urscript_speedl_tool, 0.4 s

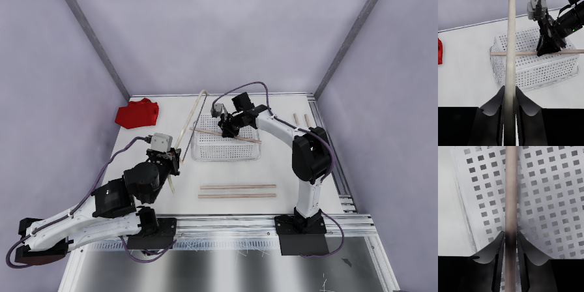R 11 736 504, -69 71 18, 24 -1 97, 14. L -148 543 308, 27 17 95, 96 0 -28, 10. Camera 860, -1 86 51, 100 2 0

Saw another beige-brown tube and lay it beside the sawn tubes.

speedl(in_tool([0.002, 0.001, 0.001, -0.01, 0.00, 0.00]), a=5) # right
rq_move(255) # right
speedl(in_tool([0.000, 0.000, 0.000, 0.00, 0.00, 0.00]), a=5) # left
rq_move(255) # left
